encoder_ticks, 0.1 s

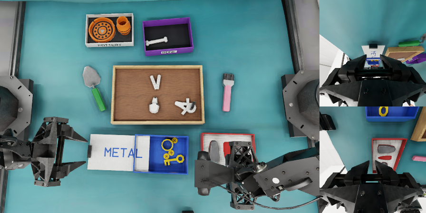R joints 33 8 33 0 48 37, -183 -193 46, -2 1 -100, 100 -6 -2, 19. L joints -36 -17 58 34 28 120, -123 202 86, -4 -50 -87, 100 -6 -1, 47. Camera -128 -3 673, 20 0 -98, -2 -100 0
2420,2138,2426,2050,2590,2471,19,1634,1857,2703,2440,2362,3409,47

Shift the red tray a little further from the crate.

2417,2145,2434,2050,2572,2468,18,1634,1857,2703,2440,2362,3409,47
